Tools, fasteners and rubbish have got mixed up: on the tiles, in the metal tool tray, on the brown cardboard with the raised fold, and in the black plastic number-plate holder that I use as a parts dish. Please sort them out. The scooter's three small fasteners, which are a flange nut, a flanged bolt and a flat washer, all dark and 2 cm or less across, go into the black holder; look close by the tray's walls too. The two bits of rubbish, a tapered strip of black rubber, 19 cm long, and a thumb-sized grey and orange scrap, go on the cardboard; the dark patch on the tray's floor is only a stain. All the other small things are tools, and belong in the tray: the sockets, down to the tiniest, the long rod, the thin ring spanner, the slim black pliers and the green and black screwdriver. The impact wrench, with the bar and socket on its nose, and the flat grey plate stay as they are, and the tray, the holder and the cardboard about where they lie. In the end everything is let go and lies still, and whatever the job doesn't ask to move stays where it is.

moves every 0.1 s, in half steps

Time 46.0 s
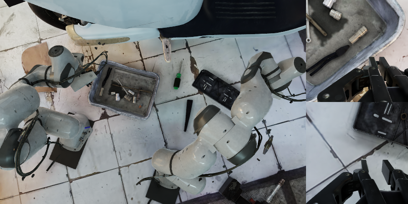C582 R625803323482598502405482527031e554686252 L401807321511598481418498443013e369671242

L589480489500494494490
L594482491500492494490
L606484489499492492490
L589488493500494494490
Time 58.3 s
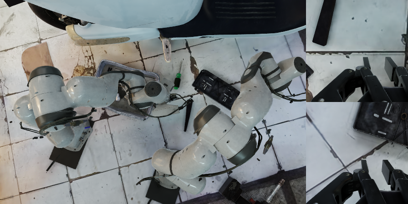C582 R625803323482598502405482527031e554686252 L509812298519598500403519483033e409675279

L440466486509544508500
L434464486509548508500
L451468487506540506500
L445470487506544506500
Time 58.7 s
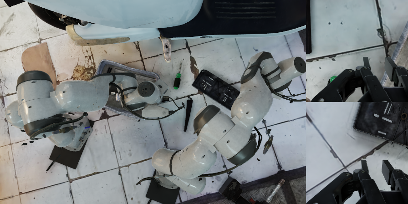C582 R625803323482598502405482527031e554686252 L498810297515599500401515501033e402672274

L436474486507548508500
L456478488506540504500
L449484488506544506500
L443492488504548507500
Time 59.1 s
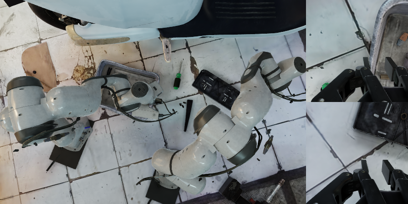C582 R625803323482598502405482527031e554686252 L488810296510599499402510519033e397670269

L460492488504540505500
L460502488504542505500
L465508489504542505500
L467512490502542506500
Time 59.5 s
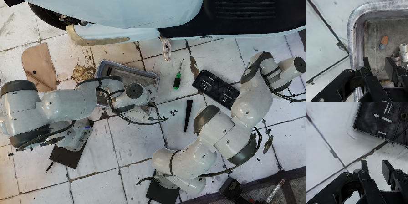C582 R625803323482598502405482527031e554686252 L478813295505600499407505536033e394669266

L476514491502536506500
L489512493501530504500
L499510496503526501500
L508508497502524499500
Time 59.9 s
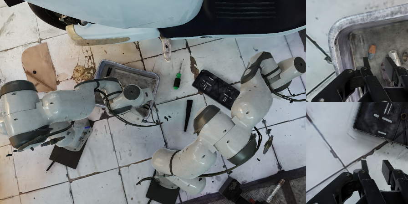C582 R625803323482598502405482527031e554686252 L471817293501600498411502545033e393669266

L513506500503524497500
L518506502503522497500
L520508502503520497500
L520508502503520497500
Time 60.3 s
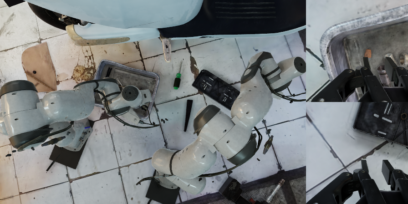C582 R625803323482598502405482527031e554686252 L469818293500600499413501550033e393669266

L522508503501520497500
L526506502501516497500
L533502504501514497500
L535500503501512496500
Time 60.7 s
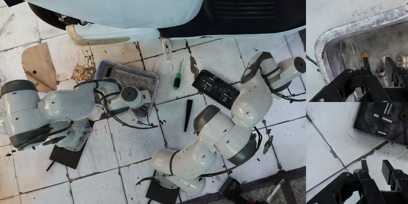C582 R625803323482598502405482527031e554686252 L467820293499600499415500552033e394669267

L537498502501512496500
L537498502501512496500
L537496502501512496500
L534498501499510496500
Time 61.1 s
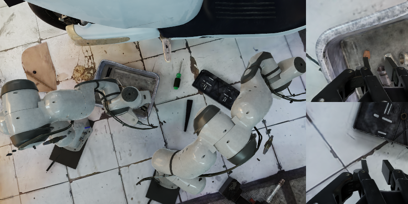C582 R625803323482598502405482527031e554686252 L469819293500600500416500555033e394669267

L530498500499506498500
L518500498
L509500497
hold
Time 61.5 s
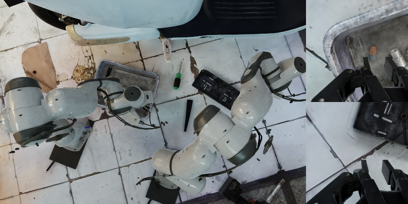C582 R625803323482598502405482527031e554686252 L472819293501600499418501557033e396670269

hold
L496498499
L496498501
L496498501
L496498499
L496498499
L496498499
L496498499
L496498499
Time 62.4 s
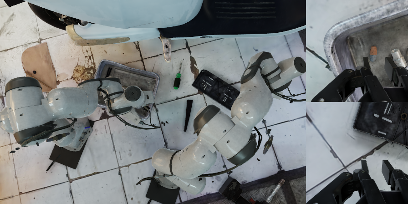C582 R625803323482598502405482527031e554686252 L472820293501600499418501557033e396670269

L496522499497500505500
L496546501494500508500
L496558499492500509500
L502564499491498505500
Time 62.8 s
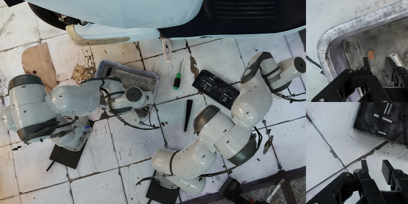C582 R625803323482598502405482527031e554686252 L470823293497600499418499557033e399671272

L511558501492498503500
L513550502
L515540501
L515532501
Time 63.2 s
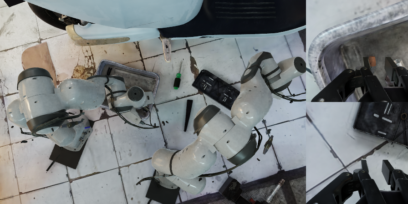C582 R625803323482598502405482527031e554686252 L470829293496600497418498557033e404673278

L515522501
L513516502
L513512502
L511510501
